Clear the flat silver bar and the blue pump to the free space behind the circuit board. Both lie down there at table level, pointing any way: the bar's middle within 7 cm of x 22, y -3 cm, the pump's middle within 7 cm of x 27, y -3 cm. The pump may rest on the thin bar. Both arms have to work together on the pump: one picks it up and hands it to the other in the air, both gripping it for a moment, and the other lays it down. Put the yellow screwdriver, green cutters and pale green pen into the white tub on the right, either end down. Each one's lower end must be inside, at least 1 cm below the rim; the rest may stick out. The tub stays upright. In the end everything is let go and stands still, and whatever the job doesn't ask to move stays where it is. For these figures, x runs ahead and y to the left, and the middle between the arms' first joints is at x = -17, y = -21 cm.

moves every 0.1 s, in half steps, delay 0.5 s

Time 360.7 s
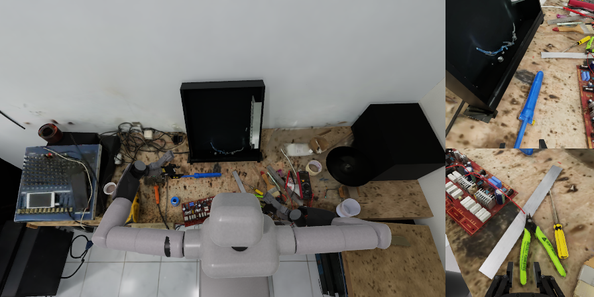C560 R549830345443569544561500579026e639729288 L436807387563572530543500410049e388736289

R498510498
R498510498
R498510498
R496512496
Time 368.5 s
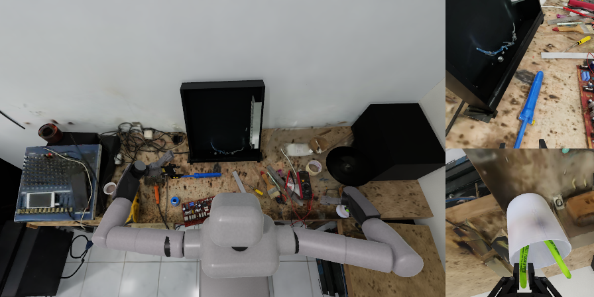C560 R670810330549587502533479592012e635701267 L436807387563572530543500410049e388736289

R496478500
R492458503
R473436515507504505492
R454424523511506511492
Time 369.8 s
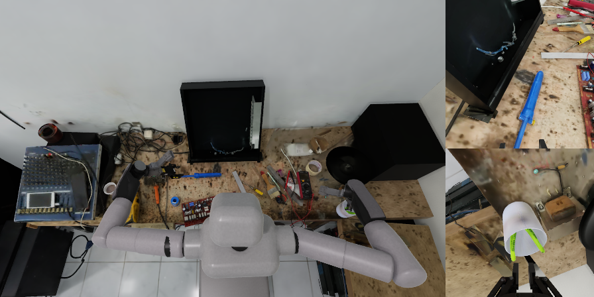C560 R660794334541591506540476588012e631698259 L436807387563572530543500410049e388736289

hold
R493504509e503502506
R475510535504494504500e508502521
R448522566511488509500e514504539
R421534590515482513500e518510557
R390548604518482518500e521520570
R362560604519482526500e522534578
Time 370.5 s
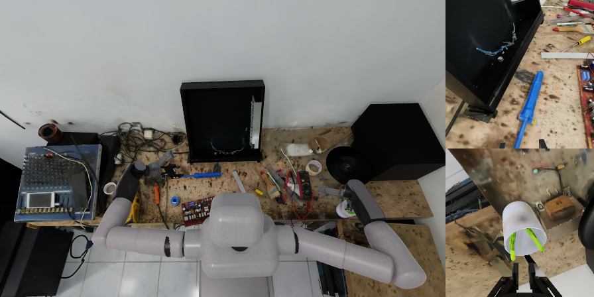C560 R659794335541591506541476588012e632699259 L436807387563572530543500410049e388736289

R339568597519486532500e522550580
R325572580520494538500e518568575
R321572560517502545500e512582561
R331564539515512545500e507592546
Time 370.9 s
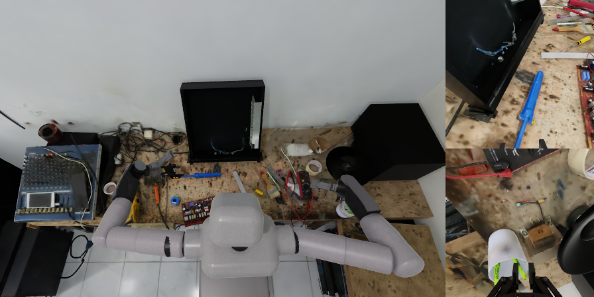C560 R647799350533593519535470589012e635701267 L436807387563572530543500410049e388736289

R356558523510524543500e501598528
R379548512508530541500e495596511
R414540503504534536500e491594489
R440550480497542534500e487594469
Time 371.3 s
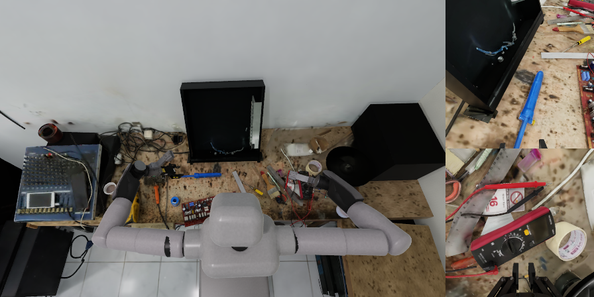C560 R614811371508593536538464585012e638712282 L436807387563572530543500410049e388736289

R466554463493540527500e486576461
R487542467492534519500e486554463
R497530474493526513500e489538471
R502518484495516507500e492522481
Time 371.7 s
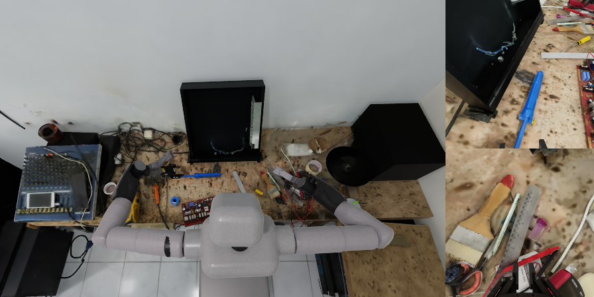C560 R585820378487588546565472571012e638731287 L436807387563572530543500410049e388736289

R501508492496506502500e497510492
hold
hold
hold
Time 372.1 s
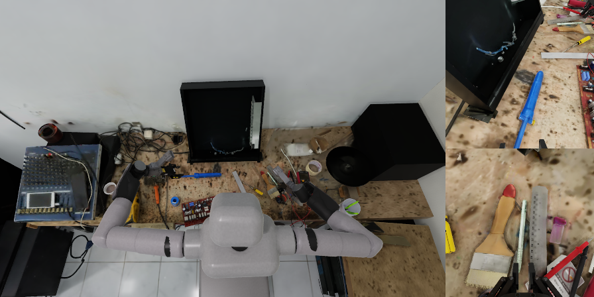C560 R581828373485587547584486553012e636744281 L436807387563572530543500410049e388736289

hold
R500502502
R498502504
R495502507
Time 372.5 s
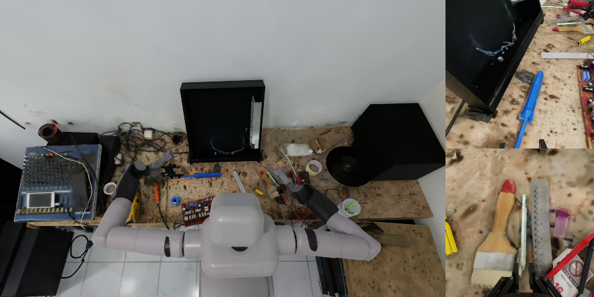C560 R581829372485588545585488551012e635746280 L436807387563572530543500410049e388736289

R495502507
R495502507
R495504507
R495504507
R495502507
R495502507
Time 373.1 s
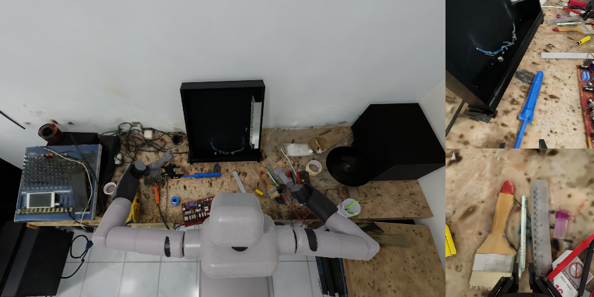C560 R580830373485588545585488551012e635748280 L436807387563572530543500410049e388736289

R495502507
R495502507
R495502507
R495502507e501500510
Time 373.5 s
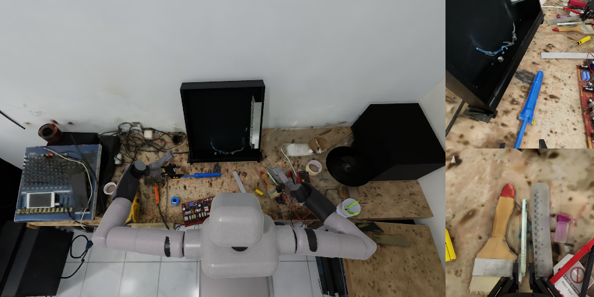C560 R579830374485588545585488551012e634750281 L436807387563572530543500410049e388736289

R495502507e501498512
R497502508
R497502508
R495502509
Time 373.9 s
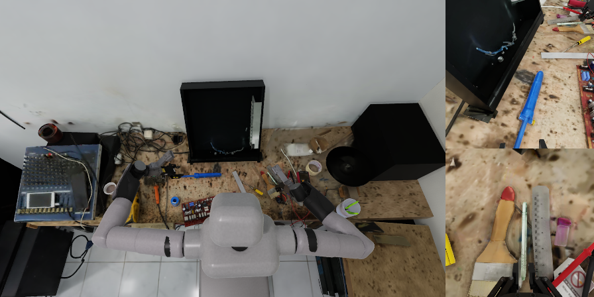C560 R578830375485588545585488551012e633752282 L436807387563572530543500410049e388736289

R495502507
R495502507
R497504506
R496502504e501496510
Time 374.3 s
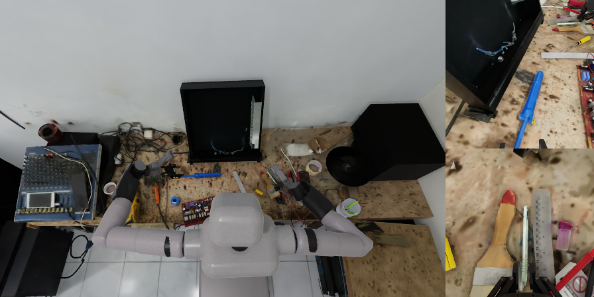C560 R577831377485588545585488551012e633752283 L436807387563572530543500410049e388736289

R496504504e503492510
R501506506
R503506506
R501506506
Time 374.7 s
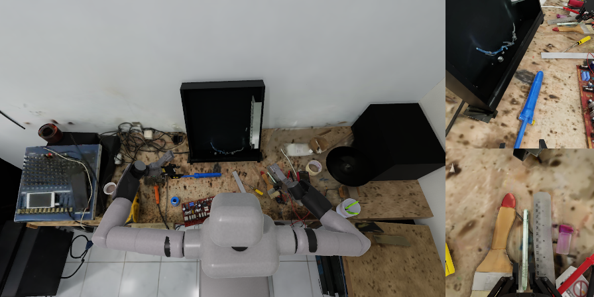C560 R576831378485588546585488551012e632754284 L436807387563572530543500410049e388736289

R498508504
R498508504
R498508504
R499508506
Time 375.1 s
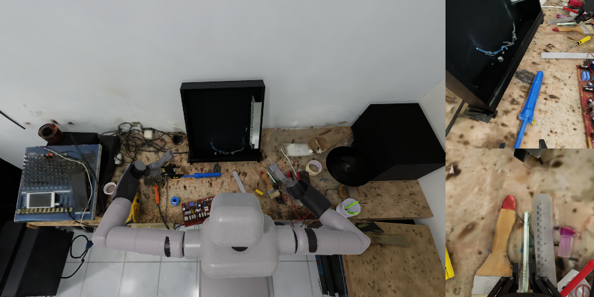C560 R576832379485588545585488551012e632754286 L436807387563572530543500410049e388736289

R498508504
R498506504
R498506504
R498508504e501496510
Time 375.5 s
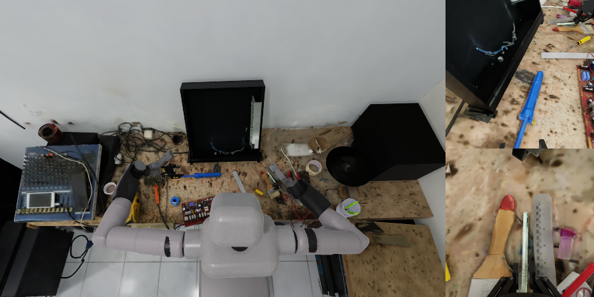C560 R576834380485588545585488551012e631755286 L436807387563572530543500410049e388736289

R496508504e501496510
R501508506
R503506506
R500504502
